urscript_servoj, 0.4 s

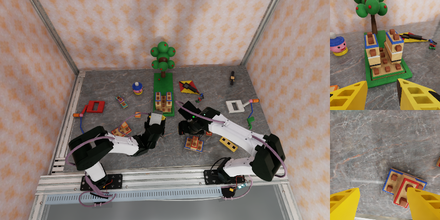R joints 42 74 57 -57 5 41, 206 -137 119, 26 12 -96, 3 -99 -12, 61. L joints -57 97 35 38 -44 -15, 296 16 113, 93 -23 -28, -25 -97 -2, 37. Camera -175 4 956, 52 -3 -85, -5 -100 0
servoj([0.7341, 1.2931, 0.9964, -0.9915, 0.0907, 0.7157]) # right
rq_move(88) # right
servoj([-1.0028, 1.6865, 0.6164, 0.6657, -0.7763, -0.2652]) # left
rq_move(153) # left

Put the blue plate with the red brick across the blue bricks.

servoj([1.0312, 1.1941, 0.8845, -1.1319, 0.4185, 1.2818]) # right
rq_move(87) # right
servoj([-1.0075, 1.6746, 0.6096, 0.6960, -0.7910, -0.2633]) # left
rq_move(156) # left
